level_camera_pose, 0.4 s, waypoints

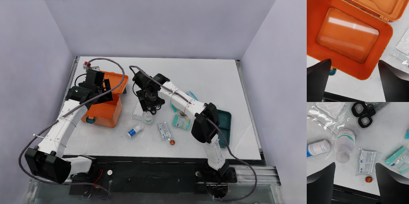R -6 839 471, -10 95 29, 92 -2 38, 61. L -256 755 474, -16 75 64, 97 1 24, 75. Camera 978, 0 86 51, 100 0 0
R499710368490595529592498538061 L436689368484575564597501524075

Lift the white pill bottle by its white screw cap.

R495711367489597522588499547060
